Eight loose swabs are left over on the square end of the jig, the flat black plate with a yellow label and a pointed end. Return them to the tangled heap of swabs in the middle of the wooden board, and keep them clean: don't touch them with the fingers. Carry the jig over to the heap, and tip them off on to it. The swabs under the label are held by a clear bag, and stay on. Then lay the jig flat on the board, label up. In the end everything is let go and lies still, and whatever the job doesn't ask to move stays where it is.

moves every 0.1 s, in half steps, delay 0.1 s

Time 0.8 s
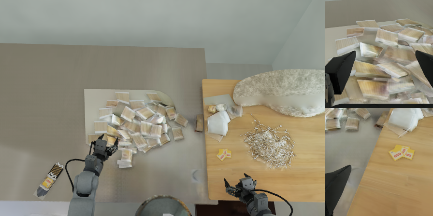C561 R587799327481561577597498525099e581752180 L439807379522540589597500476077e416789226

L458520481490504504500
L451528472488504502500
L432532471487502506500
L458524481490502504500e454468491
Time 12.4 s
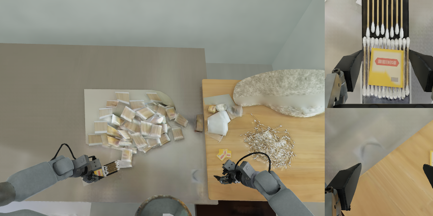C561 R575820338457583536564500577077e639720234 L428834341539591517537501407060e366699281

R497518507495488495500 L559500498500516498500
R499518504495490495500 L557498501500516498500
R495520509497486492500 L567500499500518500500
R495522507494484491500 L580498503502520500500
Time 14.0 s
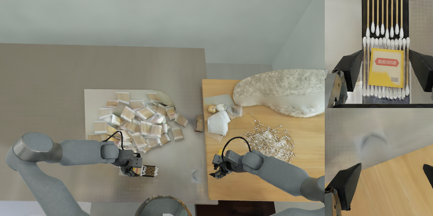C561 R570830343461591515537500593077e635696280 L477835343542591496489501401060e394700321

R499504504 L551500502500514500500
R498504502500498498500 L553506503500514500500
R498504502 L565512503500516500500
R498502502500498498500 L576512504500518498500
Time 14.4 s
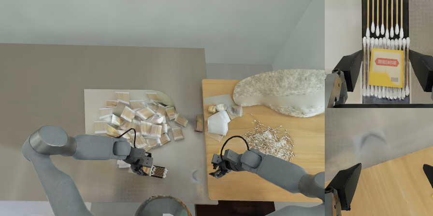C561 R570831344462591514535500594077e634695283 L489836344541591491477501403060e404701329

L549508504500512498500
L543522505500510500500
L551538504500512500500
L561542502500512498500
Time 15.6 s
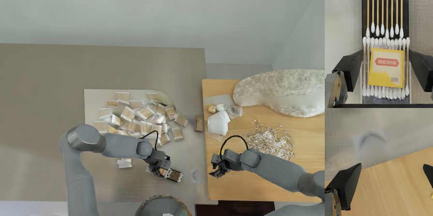C561 R570831344462592514534500594077e634695284 L510852346540591485463501407060e425718338

L510510498
L508512497
L508512497
L510510498
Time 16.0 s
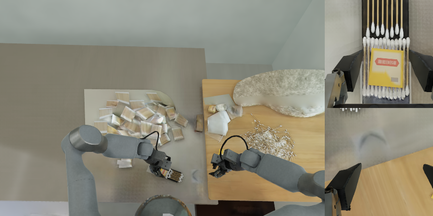C561 R570831344462592514534500594077e634695284 L511855346540590485463501407060e426720338

L508506499
L506502499500500500517
L504502499500500500517
L506500497500502500513
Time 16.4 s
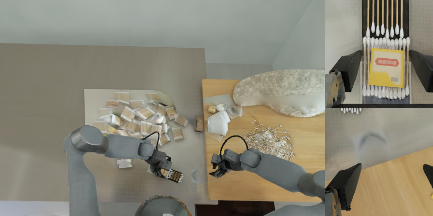C561 R570831344462592514534500594077e634695284 L511856346540590485463501407068e427721338

L506500497
L504500497
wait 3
L502486498
L502470498
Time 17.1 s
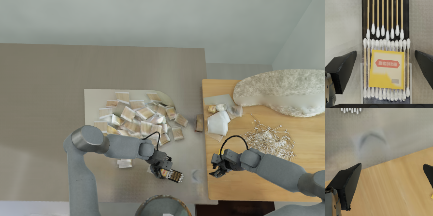C561 R570831344462592514534500594077e634695284 L512856346540590485462501407076e427720338

L498446500
L498430500
L500444500
R492502501 L489448496
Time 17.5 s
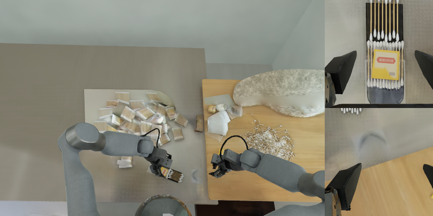C561 R570831344462592514534500594077e634695284 L511845346540591485462501407076e424713338

R482504501 L473440496e453462485
R478504500 L470432501e448454480
R486502498 L485456496
R473504498 L471468497
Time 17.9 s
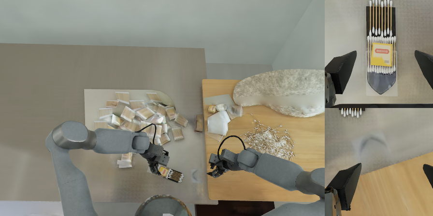C561 R567832344462592514534500594077e633695286 L507834346540591485462501407076e417706335

R460508501 L449466496
R449508498 L436462502
R467506497 L465476496
R459506499 L461486498
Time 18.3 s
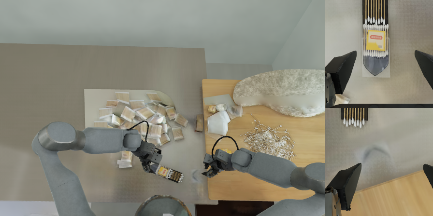C561 R560833345462592514534500594077e630696291 L497828347540591485462501407076e409700331

R443510499 L443488497
R429512498 L425488502
R455508495 L455492499
R455508497 L457492499
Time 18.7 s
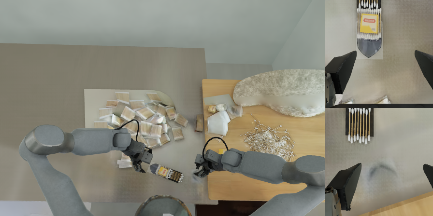C561 R550835345462592514534500594077e626698299 L486826347540591485462501407076e401697326

R443512501 L443490499
R429512500 L427492502
R455506497 L455494499
R455506497 L456494501
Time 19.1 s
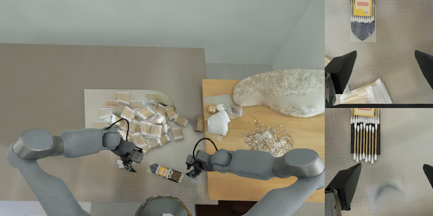C561 R539838345462592514534500594077e621701306 L474825347540591485462501407076e394695320

R443512501498498500500 L441490502
R429512500 L428492504
R458508505e485524519 L456494505
R456510501e483528517 L462494504
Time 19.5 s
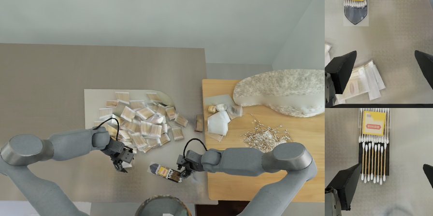C561 R528840345462592512533501594077e615705313 L463824347540590484462500408076e388693315

R446514503 L458492503
R439512500 L452494504
R462510502 L470494505
R474514502 L481496505
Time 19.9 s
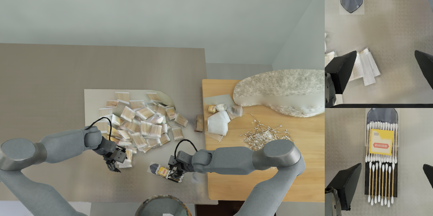C561 R518842345462592512533501594077e610710318 L455823347540590484462500408076e384693311

R476518504 L485496505
R478518500e471504523 L485498505
R482514501e473498521 L488498504
R490512502 L490498502
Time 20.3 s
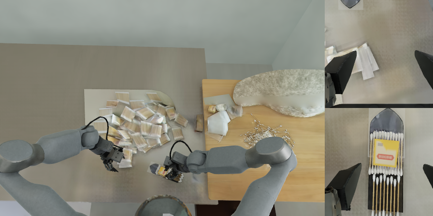C561 R513845345461591512533501594077e606712321 L452823347540590484462501408076e383692309

R494508503 L494496501
R496510501 L496496503
R498512502
R498512502e484496511
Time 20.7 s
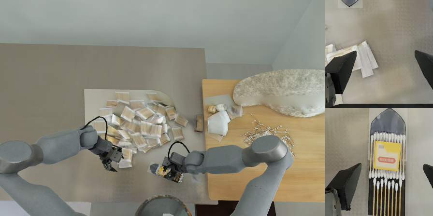C561 R511847346462592512533501594077e603713323 L451822347540590484462501408076e383692309

R498512502e482494513
R502508502
R505504503
hold
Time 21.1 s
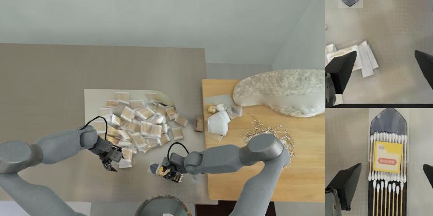C561 R511849346462592512533501594077e601713325 L451822347540590484462501408076e383692309

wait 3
R500504500500500500495
R498510500500500500495
R498512498
R498512498
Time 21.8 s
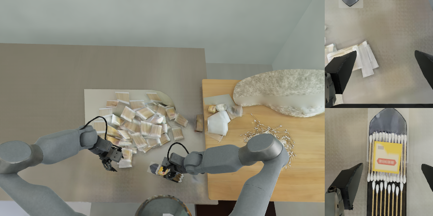C561 R511850346462592512533501594073e600713325 L451822347540590484462501407076e382692308

R496512499e482498511
R496512501e478496514
R500512500
R500512502
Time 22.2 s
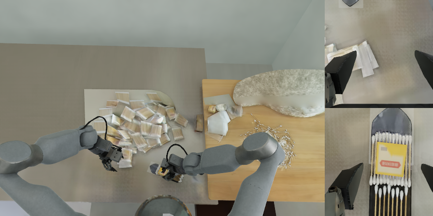C561 R510853345462592512533501594072e597714327 L451822347540590484462501407076e382692308

R498512500502500500500
R498512498
R498512498e480496511
R498512498e476494514
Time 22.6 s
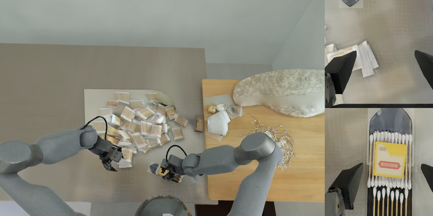C561 R509855345462591513533501594072e596715328 L451822347540590484462501407076e382692308

R500512502
R503512504
R502510500
R502508500
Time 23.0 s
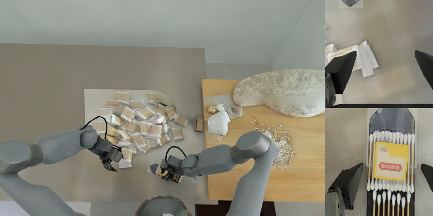C561 R509857346462591513533500594072e592715329 L451822347540590484462501407076e382692308

R500506500e481492509
R500504500e478488512
R502504502
R504504501
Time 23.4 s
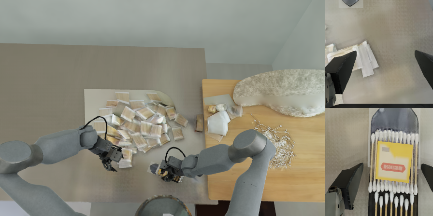C561 R509858345462591513533501594072e590715330 L451822347540590484462501407076e382692308

R502504502
R502506500
R502506500e485494507
R500500500
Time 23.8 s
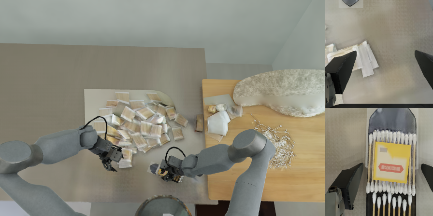C561 R508858346461591513533500594072e589714331 L451822347540590484462501407076e382692308

R500500500500500500500
hold
hold
R502502500500500500495
R502502500500500500495
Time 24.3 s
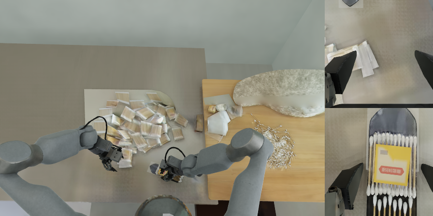C561 R508858346461591513533500594072e587714331 L451822347540590484462501407076e382692308

R502502500500500500493
R504502499500500500493
R504504497500500498493
R504504497500500498493
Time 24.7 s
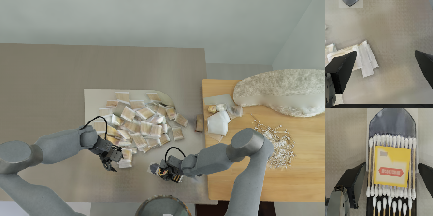C561 R507858346460591514533500594065e588714331 L451822347540590484462501407076e382692308

R506504497500500498493
R506504499500500498493
R506504499500500498493
R506506499500500498493
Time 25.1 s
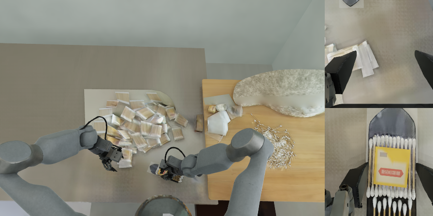C561 R507858346460591514533500594060e588714331 L451822347540590484462501407076e382692308

R506506499500500498495
R506504499500500498495
R510490500500500498506
R512474500
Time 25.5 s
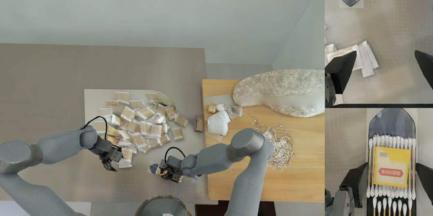C561 R508858346461591514533500594059e588712331 L451822347540590484462501407076e382692308

R515442504
R515418504
R534404511500508502500
R553402514500514502500
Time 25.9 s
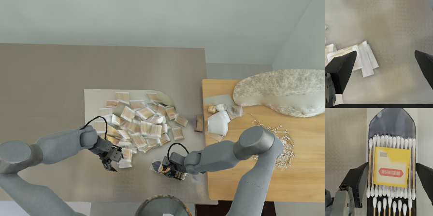C561 R512846348461591514535500594059e593703328 L451822347540590484462501407076e382692308

R563434516498518500500
R561464516498520500500
R565478516500520500500e559492454
R544484511500514500500e545498466
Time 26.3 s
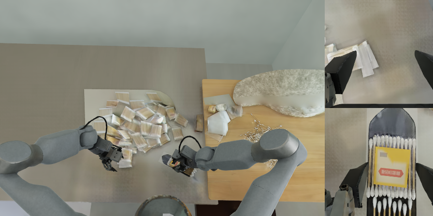C561 R525834351464591519547501588059e605693320 L451822347540590484462501407076e382692308

R541492514500514502500
R554494520500520502500
R571498523500524500500
R545498517502516500500
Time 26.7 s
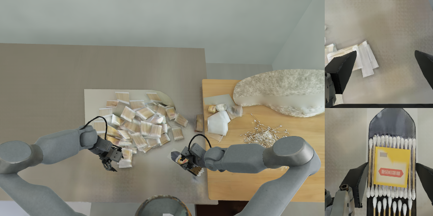C561 R536833354466591523558501581059e613693313 L451822347540590484462501407076e382692308

R545498517502516500500
R558496519500520500500
R571498523500524500500
R545498517500516500500e526508471
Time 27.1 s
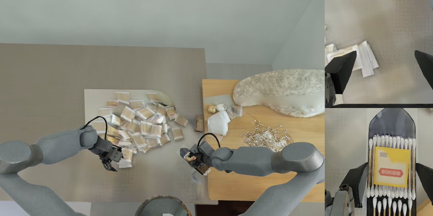C561 R547833358469591528569501573059e619693307 L451822347540590484462501407076e382692308

R545498517500516500500e525510469
R556496521500520500500
R571498525502524500500
R546496519502516500500
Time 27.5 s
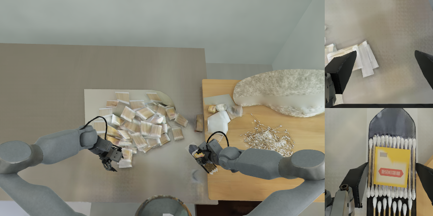C561 R558833361474591532578501562059e624694301 L451822347540590484462501407076e382692308

R545498517500516500500
R558496521500520500500
R573496526502524500500
R547498517502516500500
